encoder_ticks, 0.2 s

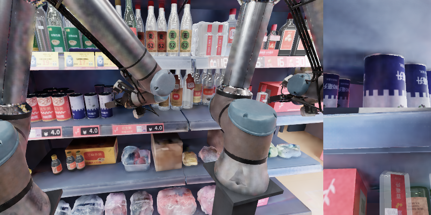R joints -14 -84 141 -140 -26 -97, 280 -726 -207, 89 -17 -42, 19 98 0, 87. L joints 20 -72 120 -89 -28 -141, 470 80 -215, 71 63 -31, -66 75 0, 88. Camera -330 35 30, 91 -24 -33, -25 -97 0
1893,1096,3649,453,1757,945,87,2273,1224,3410,1033,1724,444,88

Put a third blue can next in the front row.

1893,1096,3649,453,1757,945,88,2191,1231,3368,1155,1662,342,88
